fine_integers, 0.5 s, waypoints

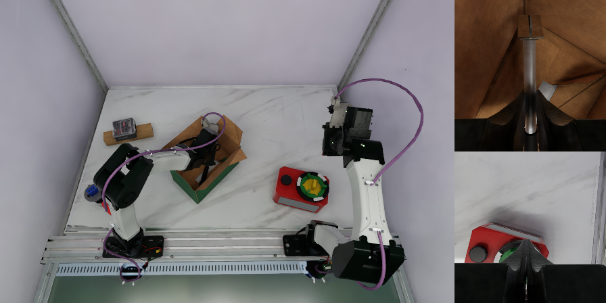R 271 -335 234, 69 0 -72, 1 -100 0, 0. L 343 54 37, 63 -20 -75, -25 -97 4, 13. Camera -184 -6 960, 51 -1 -86, -1 -100 0
27055,-33504,23352,-29161,-118,-11658,0,34348,5426,3653,28016,-3381,10561,1282

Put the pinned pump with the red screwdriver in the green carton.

27041,-33496,23345,-29157,-119,-11655,0,34403,5395,3603,28016,-3381,10561,2782
